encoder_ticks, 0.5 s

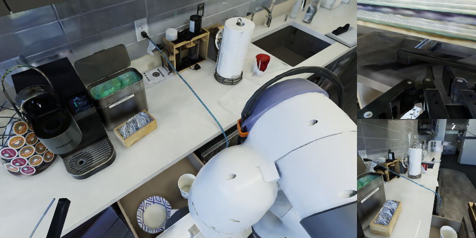R joints -79 -8 148 -166 -28 147 91, 131 189 139, 15 -46 -88, -2 89 -46, 19. Camera 5 335 1021, 54 -34 -77, -53 -85 0
1151,1953,3728,164,1733,3718,3086,19

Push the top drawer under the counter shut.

1167,1905,3732,201,1770,3770,3053,19
